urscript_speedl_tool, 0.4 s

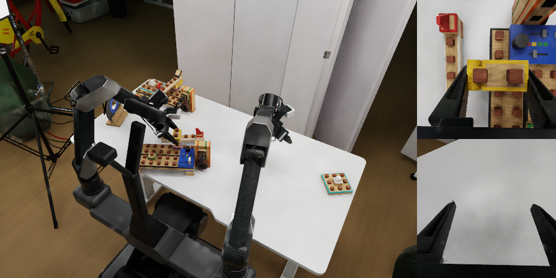R 292 905 966, 53 76 37, 56 1 -83, 93. L -136 934 990, 65 76 -3, -5 0 -100, 63. Camera 1042, 0 69 72, 100 0 0

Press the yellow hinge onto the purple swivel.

speedl(in_tool([0.044, 0.127, 0.060, -0.20, 0.01, 0.24]), a=5) # right
rq_move(0) # right
speedl(in_tool([-0.003, 0.000, 0.007, 0.00, 0.00, 0.00]), a=5) # left
rq_move(195) # left
